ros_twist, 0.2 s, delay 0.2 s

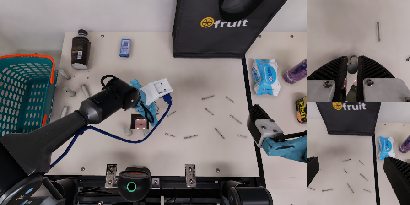R 199 -282 332, 77 2 -64, 4 -100 2, 96. L 288 -15 50, 15 -31 -94, -90 -44 0, 13. Camera 107 -24 691, 29 1 -96, 1 -100 -1

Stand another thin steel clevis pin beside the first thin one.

right_twist: {linear: {x: 0.000, y: 0.000, z: 0.000}, angular: {x: 0.00, y: 0.00, z: 0.00}}
right_gripper: {position: 0.096}
left_twist: {linear: {x: -0.001, y: 0.001, z: -0.002}, angular: {x: 0.02, y: 0.01, z: 0.01}}
left_gripper: {position: 0.000}
